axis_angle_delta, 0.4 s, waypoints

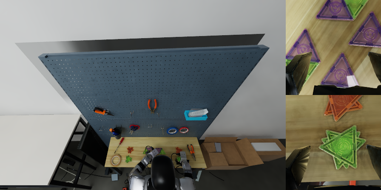R 221 -232 41, 50 1 -87, -1 -100 -1, 81. L 249 30 42, 37 -33 -87, -79 -60 -11, 81. Camera -51 79 1237, 69 5 -73, 3 -100 -4

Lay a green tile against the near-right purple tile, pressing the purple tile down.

right position: 0.0 0.1 -1.5; rotation: -0.05 -0.46 -0.89 0.6; gripper: 7.5
left position: 0.0 0.0 0.1; rotation: -0.38 -0.82 -0.43 0.1; gripper: 8.2
